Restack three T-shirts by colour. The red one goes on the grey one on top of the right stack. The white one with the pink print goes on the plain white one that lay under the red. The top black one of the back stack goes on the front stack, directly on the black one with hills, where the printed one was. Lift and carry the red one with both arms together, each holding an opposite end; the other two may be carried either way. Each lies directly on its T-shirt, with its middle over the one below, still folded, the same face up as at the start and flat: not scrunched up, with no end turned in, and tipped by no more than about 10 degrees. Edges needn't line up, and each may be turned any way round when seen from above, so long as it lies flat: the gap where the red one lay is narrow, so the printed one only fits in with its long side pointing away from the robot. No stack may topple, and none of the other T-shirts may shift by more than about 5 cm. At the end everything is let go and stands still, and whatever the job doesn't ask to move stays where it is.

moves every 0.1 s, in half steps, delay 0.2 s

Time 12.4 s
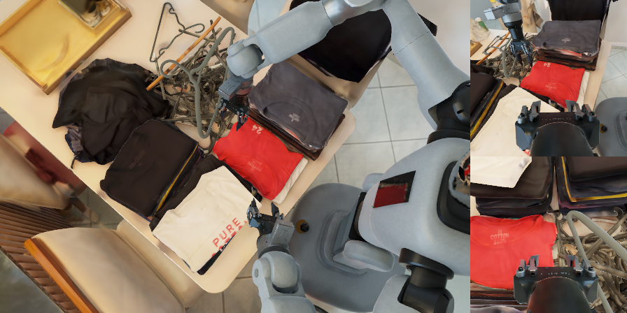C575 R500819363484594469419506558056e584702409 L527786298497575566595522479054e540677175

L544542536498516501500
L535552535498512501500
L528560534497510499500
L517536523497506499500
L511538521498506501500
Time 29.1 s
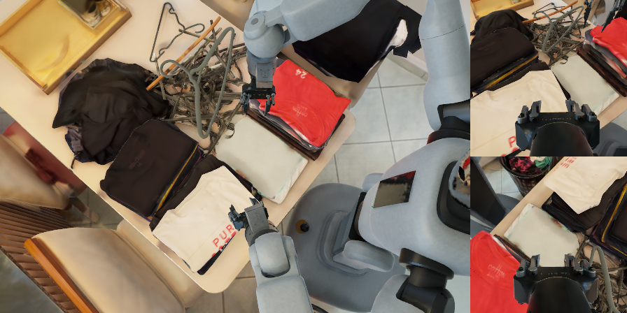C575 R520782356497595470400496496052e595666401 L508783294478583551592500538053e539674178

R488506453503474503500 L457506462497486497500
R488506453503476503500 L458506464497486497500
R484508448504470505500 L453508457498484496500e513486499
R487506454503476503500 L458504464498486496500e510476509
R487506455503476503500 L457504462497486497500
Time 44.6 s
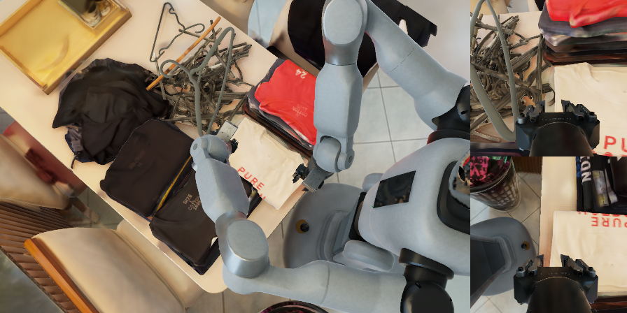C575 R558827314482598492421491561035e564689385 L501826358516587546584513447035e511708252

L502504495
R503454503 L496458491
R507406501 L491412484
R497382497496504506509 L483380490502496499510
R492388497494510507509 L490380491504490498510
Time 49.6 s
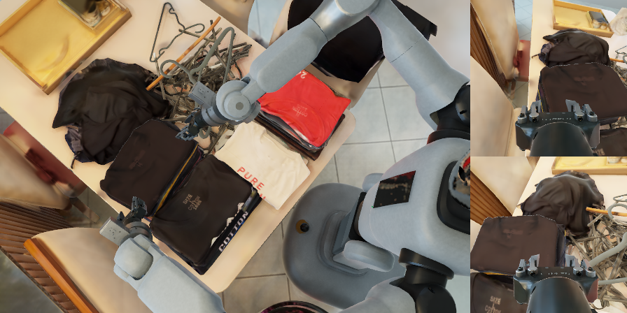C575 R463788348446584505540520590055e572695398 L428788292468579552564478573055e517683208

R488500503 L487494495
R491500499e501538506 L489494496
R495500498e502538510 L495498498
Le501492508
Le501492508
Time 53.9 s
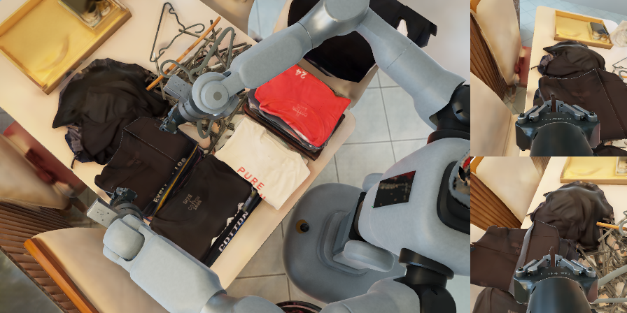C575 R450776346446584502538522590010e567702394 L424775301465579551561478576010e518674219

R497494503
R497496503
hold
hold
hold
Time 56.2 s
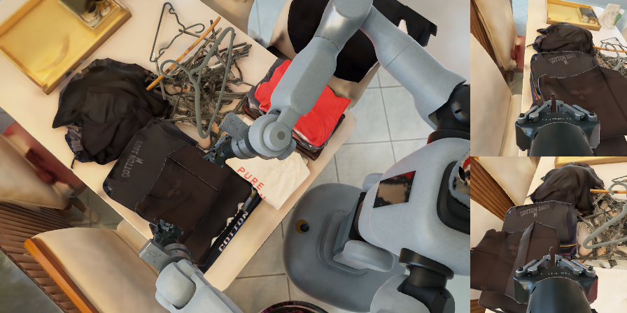C575 R485778323445583508546522586010e570706398 L456779279469579553566478572010e534666191

R547550467e485500485 L540540481
R527570477e488506488 L523562492
R520562491 L514556496
R517554493 L504546494
R514554498 L498542494e483530496
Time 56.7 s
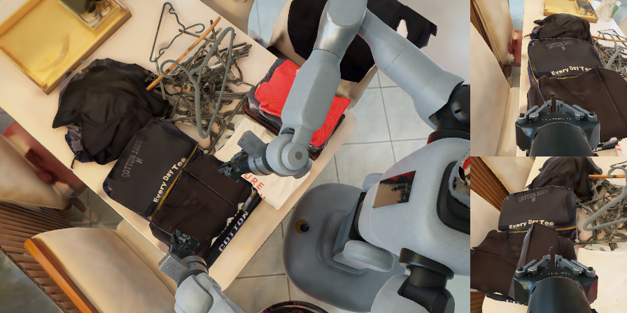C575 R493788317445583509547522586010e568707395 L464789274469579553567478571010e536669185

R517554499e497508499 L498542494e485530496
R517544504e501498502 L494530492
R517532508 L494522492
R513520505 L495516493
R513518505 L495514493
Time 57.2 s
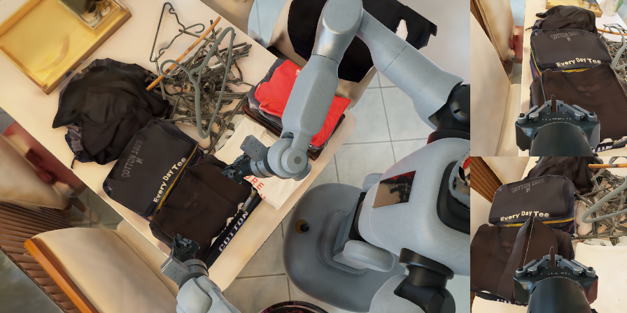C575 R495797318446583508547522586009e567709395 L463798272469579553567479571010e533674185

R512516502 L498508496
R512516503 L498504494
R514514503 L496504495
R515514504e504494505 L494504492
R515514504e504494505 L493506490
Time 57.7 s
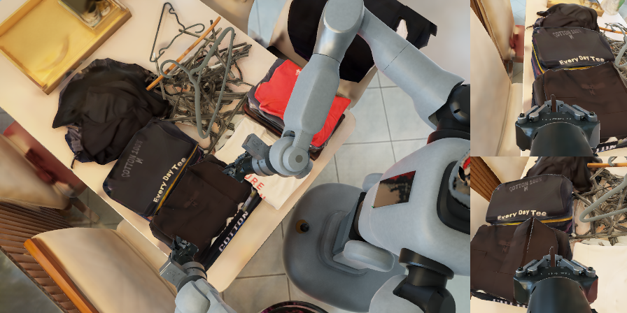C575 R496799320445583508546522586009e568709396 L462799271470579554567478570010e532676185

R515512509 L493506488
R514510507 L493506488
R511510506 L493504490
R511512506 L493504490
R511512506 L493504490
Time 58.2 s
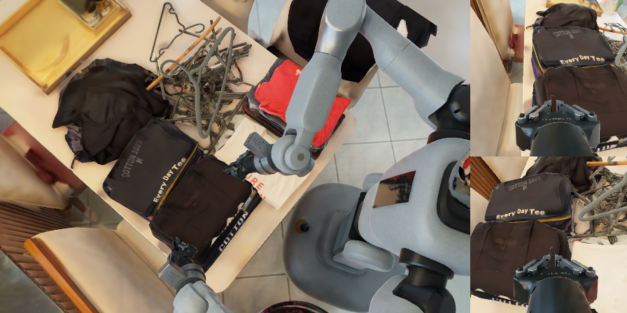C575 R497799320445583507546523586009e569708397 L462800270470579554568477570010e532676185

R511510506 L493504490
R511510506 L494502492
R511510506 L495502493
R509510507 L495502493
R509510507 L493502494
R509510507 L493502494
R509510507 L495502493
R509510507 L495500493
R509510507 L493500494
R511510506 L493500494
R511510506 L495500493
R509510507 L495500493
R509510507 L495500493
R509510507 L496500495
R509510507 L494500496
R509510507501500497527 L496500495498500501526
R509510507501500497527 L495500493498500501526
R510508502501500497522 L497500497500500500522
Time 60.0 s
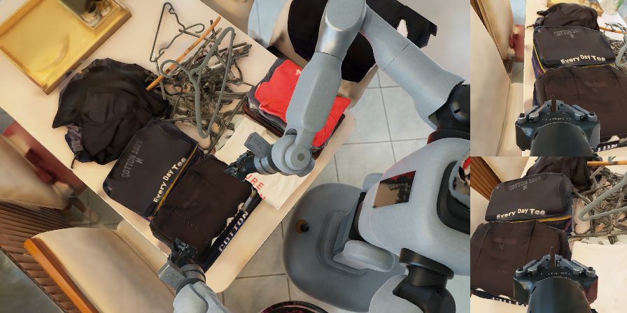C575 R497800321445583508546523586013e569708397 L462800269470579554568478570013e532676185

R505502491499498498506 L504496509502502499507
R502500490 L504496509
R499500494 L503498507
R500500496 L502498506
L502500504
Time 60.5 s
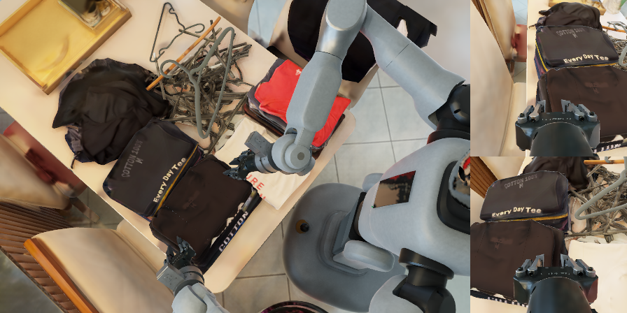C575 R498801322446584508546521586035e570708398 L461800268470579553568479570035e532676184

R510466498 L505466491
R520432500 L507432482
R514406512 L505412476
R509408522 L509418470
R507410532 L508420464e559482455
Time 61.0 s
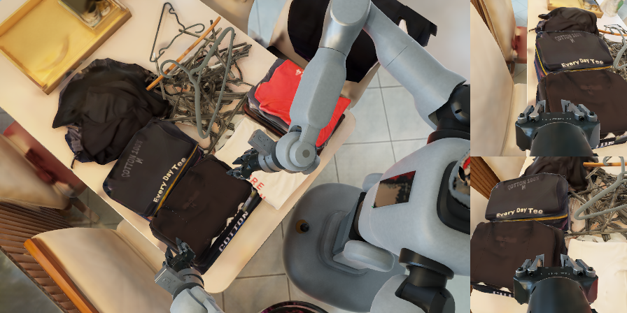C575 R501793321447585508546521586035e572705399 L461791266470579553568478570035e537673181

R504410535e545478533 L507420465e558480462
R499442524e529494522 L505454481
R498478510 L501486493
R502498504 L506504498
R500498504
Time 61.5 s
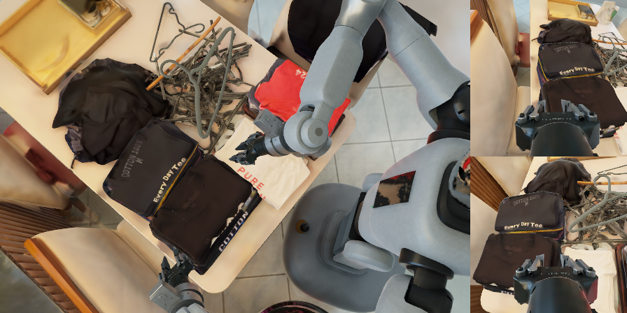C575 R503776326446584507546522586035e579699405 L463775259470579553568478570035e548668174

R498498505
R498498505
R500498504
hold
hold
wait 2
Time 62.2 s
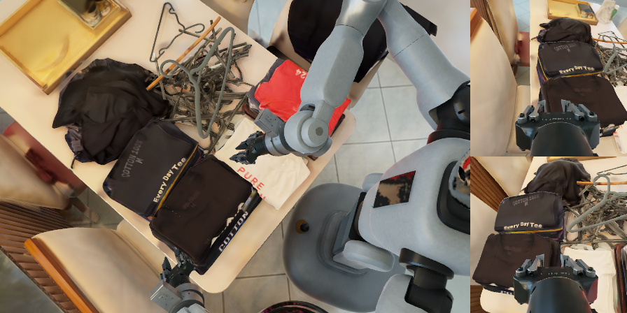C575 R503776327446584508546522586035e580699405 L463775259470579553568478570035e548668174

hold
hold
hold
hold
hold
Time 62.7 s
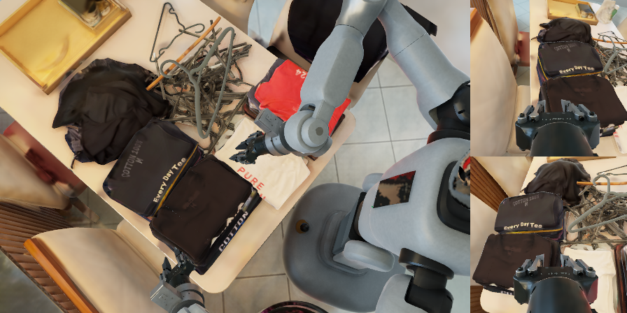C575 R503776327446584508546522586035e580699405 L463775259470579553568478570035e548668174

hold
hold
hold
hold
hold
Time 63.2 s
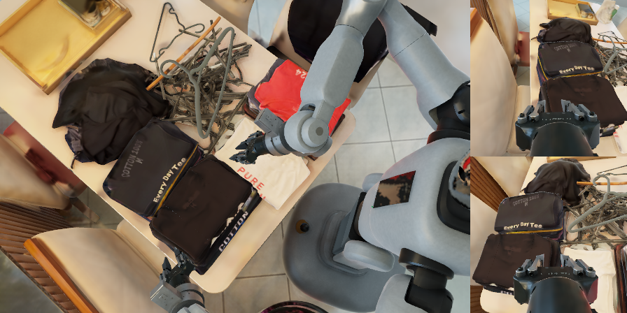C575 R503776327446584508546522586035e580699405 L463775259470579553568478570035e548668174

done
